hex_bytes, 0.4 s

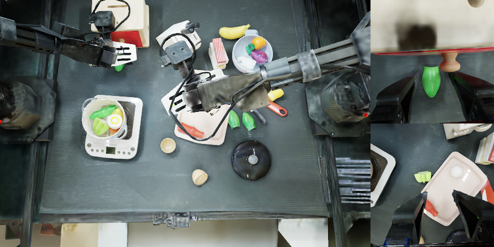R 2 669 231, -17 92 36, 89 -1 46, 43. L -215 792 395, 4 90 44, 100 -6 3, 51. Camera 806, -1 97 22, 100 1 0

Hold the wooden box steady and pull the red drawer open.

8008008008008008004B780080880480E7FC8092C6
